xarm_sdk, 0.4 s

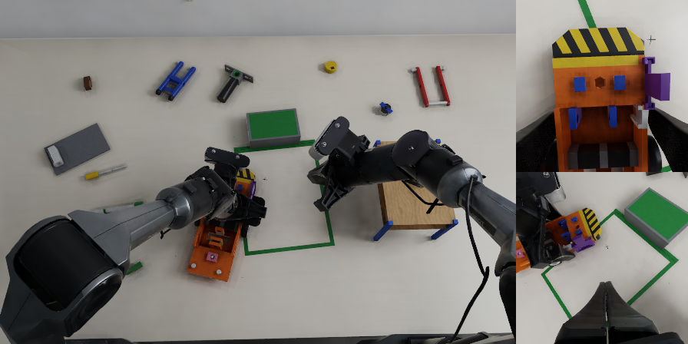R 316 -110 120, 23 56 -80, 82 -56 -16, 0. L 296 55 23, 24 -7 -97, -27 -96 0, 98. Camera 3 3 850, 41 -1 -91, -2 -100 0
right.set_servo_cartesian([316.2, -109.9, 120.0, -168.9, -35.5, 49.3])
right.set_gripper_position(0)
left.set_servo_cartesian([296.2, 55.4, 22.7, 179.8, -14.6, -15.7])
left.set_gripper_position(838)

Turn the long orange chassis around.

right.set_servo_cartesian([316.2, -109.8, 120.0, -169.0, -35.6, 49.4])
left.set_servo_cartesian([297.9, 55.4, 18.0, 179.7, -14.7, -15.4])
left.set_gripper_position(494)
